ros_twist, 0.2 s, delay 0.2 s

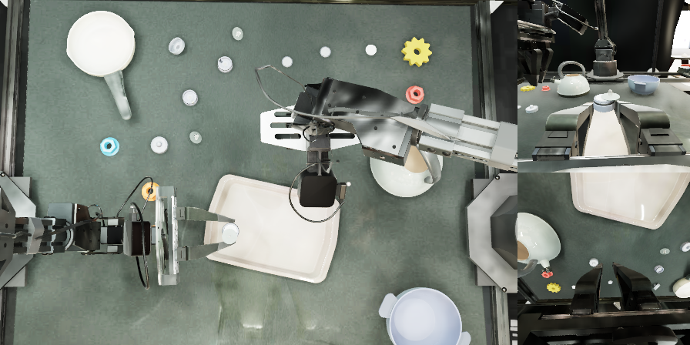R 151 -81 99, -1 1 -100, -1 100 1, 16. L 1 42 96, 1 -100 8, -100 -1 0, 24. Camera 7 17 856, 11 -3 -99, 0 -100 3

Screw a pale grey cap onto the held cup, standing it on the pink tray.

right_twist: {linear: {x: 0.078, y: -0.061, z: -0.055}, angular: {x: 0.00, y: 0.00, z: 0.00}}
right_gripper: {position: 0.018}
left_twist: {linear: {x: 0.000, y: 0.000, z: 0.000}, angular: {x: 0.00, y: 0.00, z: 0.00}}
left_gripper: {position: 0.015}
